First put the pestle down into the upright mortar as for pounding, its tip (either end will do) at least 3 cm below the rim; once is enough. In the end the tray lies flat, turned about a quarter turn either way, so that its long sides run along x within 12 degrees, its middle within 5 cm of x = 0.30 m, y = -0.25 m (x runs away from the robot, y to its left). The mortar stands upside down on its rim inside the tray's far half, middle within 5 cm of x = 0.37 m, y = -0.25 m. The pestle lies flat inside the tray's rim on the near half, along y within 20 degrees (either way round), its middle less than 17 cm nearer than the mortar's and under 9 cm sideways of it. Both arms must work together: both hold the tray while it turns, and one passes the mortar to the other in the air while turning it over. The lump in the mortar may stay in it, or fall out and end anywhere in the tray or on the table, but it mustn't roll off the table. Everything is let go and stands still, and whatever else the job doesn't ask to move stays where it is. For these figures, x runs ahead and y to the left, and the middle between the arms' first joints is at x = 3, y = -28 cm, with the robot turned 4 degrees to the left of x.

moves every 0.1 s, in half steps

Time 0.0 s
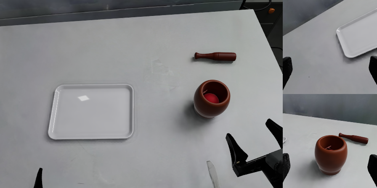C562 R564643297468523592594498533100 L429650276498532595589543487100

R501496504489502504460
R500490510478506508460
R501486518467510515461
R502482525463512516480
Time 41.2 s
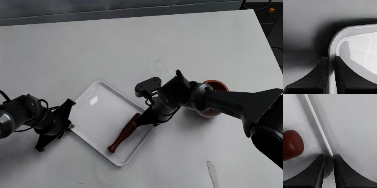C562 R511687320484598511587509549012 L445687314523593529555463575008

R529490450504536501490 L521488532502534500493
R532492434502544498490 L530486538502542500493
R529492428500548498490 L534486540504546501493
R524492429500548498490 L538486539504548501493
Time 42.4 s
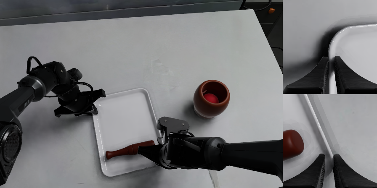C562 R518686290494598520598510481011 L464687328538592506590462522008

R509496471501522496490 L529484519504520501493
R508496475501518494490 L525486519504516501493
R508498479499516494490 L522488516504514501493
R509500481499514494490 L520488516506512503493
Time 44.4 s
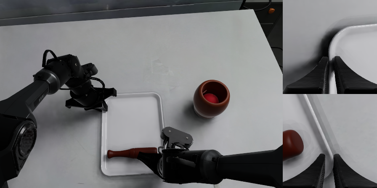C562 R518687284499598520593509465011 L471687330538592501592462506008

L496498501
L498498502
hold
R500500500500500500518 L500498500500500500514
R500498500500500502518 L500498498500500500508
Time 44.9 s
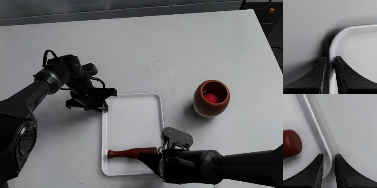C562 R520688284501598520594506466020 L471687330538593501592462508014

R496480497499502504513 L496480499
R486460498501504508500 L490464496502506498500
R486442502501504508500 L490442490499504492500
R480428509502504511500 L490424486498500487500
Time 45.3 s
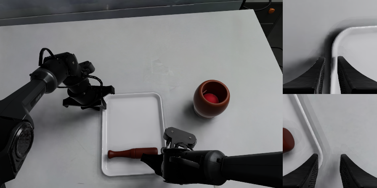C562 R522684283505598519594502466027 L469684331538593502592462509016

R479430539504508515500 L500432478494494475500
R481436564505512515500 L513448472492486466500
R482454558505510515500 L516466476493490470500
R485456564505510515510 L518472477493490468540
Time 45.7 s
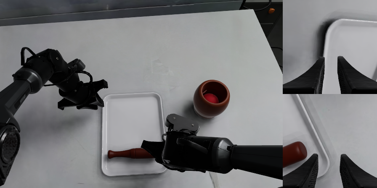C562 R522677289504598519593503463030 L469677329549587503585451520023

R489456575507512516510 L520468477496490467540
R488460567507512516505 L518468481497492471540
R494456572508512514500 L517464485499490469540
R500452579508512514500 L517460487500486465537
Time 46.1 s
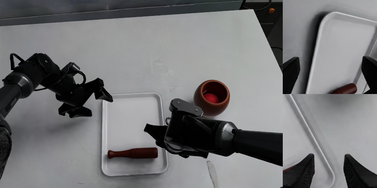C562 R523674297504598519591504459037 L470675327559581506576442529080

R499458567508510514500 L514464488501490472520
R504458570510510514500 L511460494503486470506
R509454577512512514500 L511456496504484468500
R504456568512512514500 L509462497505486472500
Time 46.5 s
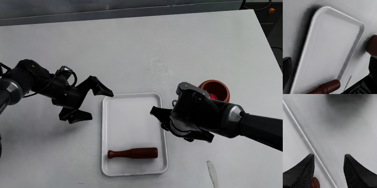C562 R527670307504598519589505454037 L471671325569572512563433539099

R510452569512512512500 L506460503507484473500
R517450576512512512500 L503456505509480469500
R515454566512510512500 L501460506508484475500
R521452569512510512500 L498458510510482475500
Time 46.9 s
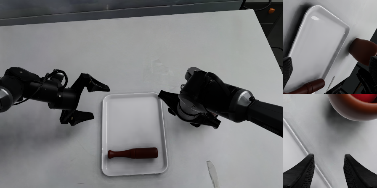C562 R531666315504598521586507450037 L470667326576562521548426547099

R526450572512512510500 L496454513511478473500
R522454563512510510500 L496460510510482477500
R522454559514510511500 L492460513512482478500
R523456557514510511500 L490460512512482480500
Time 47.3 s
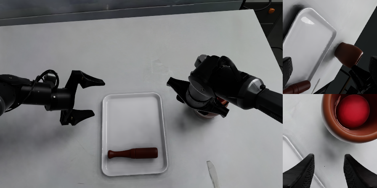C562 R538662323505598521584507446037 L469663327579553532532421552099

R523456557514510511500 L490462512511482482500
R518458550515508509500 L492466511513486484500
R513460543513506508500 L494468509512490488500
R511462541513506508500 L494472509512492490500
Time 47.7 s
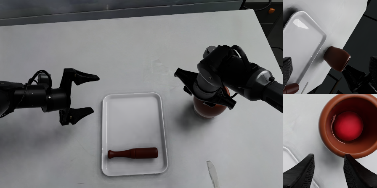C562 R542660328505597522583508444037 L467660329579547540521418554099

R510464538513506508500 L493472507512492490500
R508466536513506508500 L493474507512492492500
R506468534515506509500 L495476505512494492500
R504468533515506509500 L497476506512494492500
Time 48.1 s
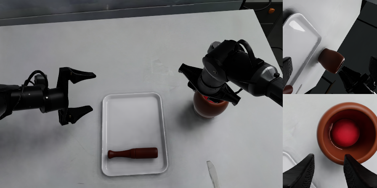C562 R544659330506597522582508443037 L466658330578543545515417554099

R504468533515506509500 L495476505512494492500
R502466533515506509500 L497476506511496494500
R499468530515504509500 L497478504511498496500
R497470528513504508500 L500480502511500498500
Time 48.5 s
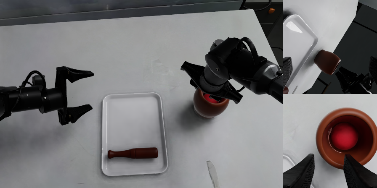C562 R546658331506597523582508443037 L465658330578542548511417554099

R496472526513504508500 L502482500511502498500
R494472525513504508500 L502482502511502498500
R494474523513504508500 L502482502511502498500
R494474523513504508500 L502484500508502499500
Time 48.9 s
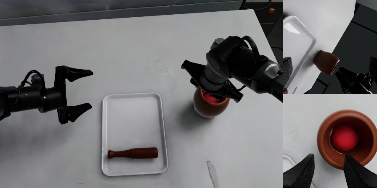C562 R546657332505597523581509443037 L465656331577540549511415552099

R495478519511504508500 L504490499506502499500
R495484515509504506500 L505494497
R496490510505502505500 L503498496
R497496506 L502498498
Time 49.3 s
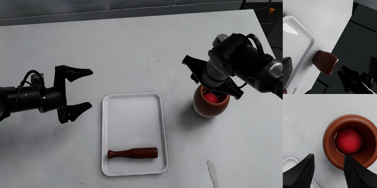C562 R545655333503596527580513442037 L465656331578539550511414550099

hold
hold
hold
hold
R502522511
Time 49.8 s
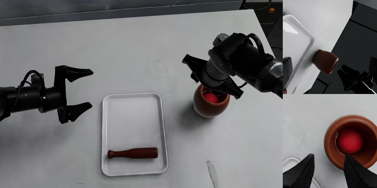C562 R545655334502596528580515442037 L465655330578539549511414550099

R503538519
R502548521
R505542509
R505540505
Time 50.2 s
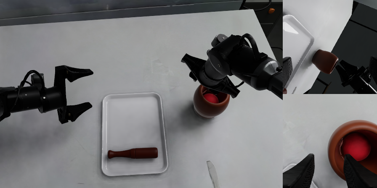C562 R545659337501596529579517441037 L465655330578539549511414550099

R506538503
R506540503
R506538501
R506534501
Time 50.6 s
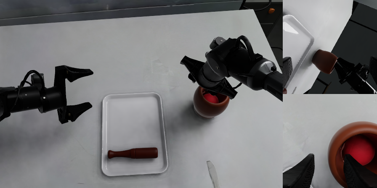C562 R545663339501596529579517441037 L465655330578539549511414550099

R508532501
R508532501
R508532501497498493500
R508526499497498493500
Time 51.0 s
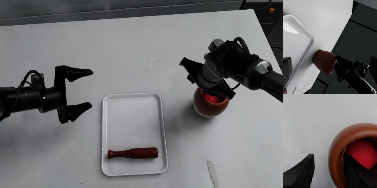C562 R545666340501596529579517441037 L465655330578539549511414550099

R509520497497498495500
R507516495
R507516493
R507514493
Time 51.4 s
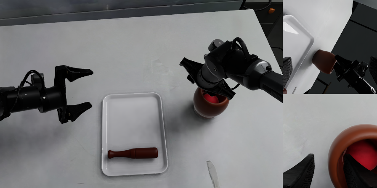C562 R545666340501596529579517441037 L465655331578539549511414550099

R507514493
R507512495
R505508497
R502504498
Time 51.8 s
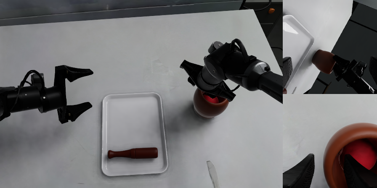C562 R546668339502596527580515441037 L465655331578539549511414550099

hold
hold
hold
R500500500500500500462
